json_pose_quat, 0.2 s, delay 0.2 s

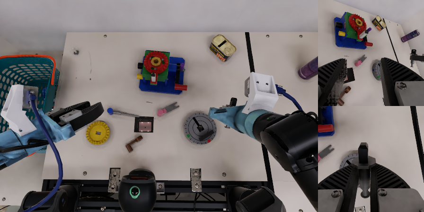R 239 -217 190, 40 -1 -92, -17 -98 -6, 16. L 231 138 261, 59 -63 -50, -25 -74 63, 47. Camera 109 -27 685, 29 1 -96, 1 -100 -1
{"right": {"position": [0.239, -0.217, 0.190], "rotation": [0.013, -0.975, 0.089, -0.205], "gripper": 0.016}, "left": {"position": [0.231, 0.138, 0.261], "rotation": [0.362, 0.866, -0.002, 0.343], "gripper": 0.047}}

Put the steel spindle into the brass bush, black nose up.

{"right": {"position": [0.244, -0.173, 0.222], "rotation": [0.032, -0.967, -0.022, -0.254], "gripper": 0.000}, "left": {"position": [0.232, 0.138, 0.265], "rotation": [0.358, 0.866, -0.008, 0.349], "gripper": 0.046}}
